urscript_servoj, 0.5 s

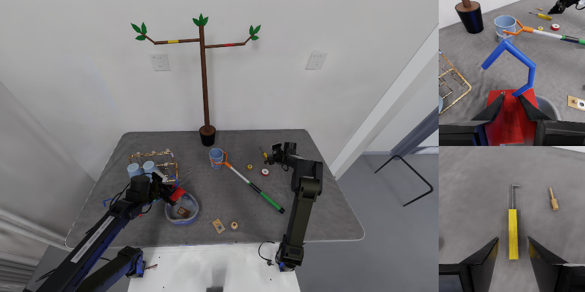R joints -14 122 82 -6 -23 -22, 540 -375 48, 67 21 -71, 30 -95 0, 37. L joints -18 51 41 -26 17 13, 267 162 195, 62 -51 -60, -63 -78 1, 16. Camera -125 -22 880, 68 -3 -73, -4 -100 1
servoj([-0.2442, 2.1279, 1.4266, -0.1082, -0.3931, -0.3913]) # right
rq_move(156) # right
servoj([-0.3059, 0.8948, 0.7109, -0.4588, 0.3026, 0.2261]) # left
rq_move(211) # left

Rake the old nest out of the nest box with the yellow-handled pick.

servoj([-0.2231, 2.2193, 1.4970, -0.0862, -0.3804, -0.3779]) # right
rq_move(152) # right
rq_move(255) # left
